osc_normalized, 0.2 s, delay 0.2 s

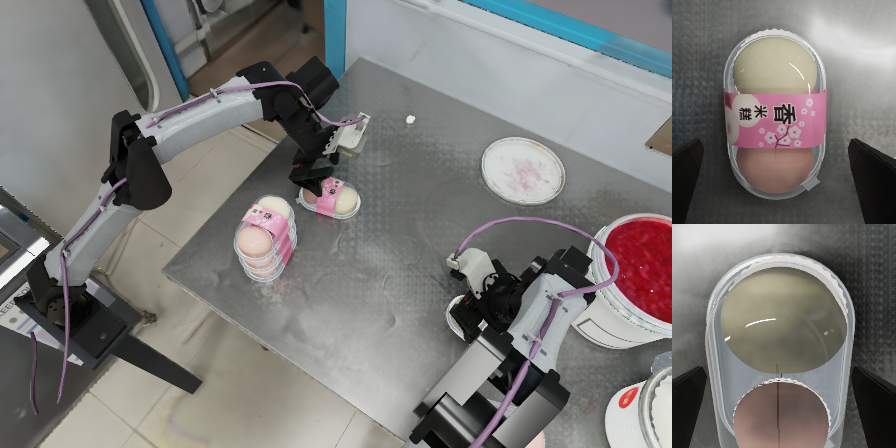R 412 -352 34, 6 42 -91, 98 -18 -2, 87. L 494 51 95, 11 -59 -80, -98 -21 2, 87. Camera 63 -255 823, 41 27 -87, 55 -83 0

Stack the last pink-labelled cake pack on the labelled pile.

[0.012, 0.002, 0.044, 0.000, 0.000, 0.000, -1.00, 0.019, -0.007, -0.129, -0.004, -0.007, 0.015, -1.00]
